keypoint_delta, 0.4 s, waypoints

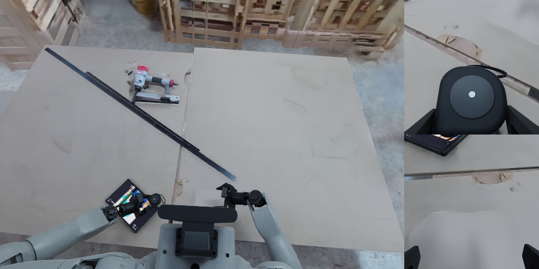R 80 1175 290, -83 53 15, 18 0 98, 89. L -260 1220 283, 75 52 40, 46 1 -89, 58. Camera 1310, 0 87 49, 100 0 0

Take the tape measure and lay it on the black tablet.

R506499500501502494502503503 L443507454452500593472502506
